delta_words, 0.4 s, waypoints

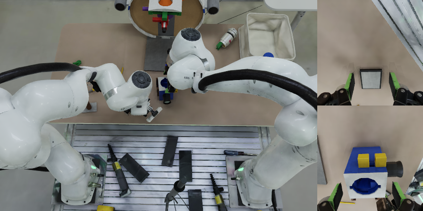R 25 1058 601, -20 98 -1, 8 0 -100, 87. L -126 1140 520, -16 98 14, -65 0 -76, 65. Camera 1165, -1 91 42, 100 1 0

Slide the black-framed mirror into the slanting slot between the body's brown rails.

R left 4 down 10 tipaway 0 open 1 L down 12 away 3 tipaway 0 close 1
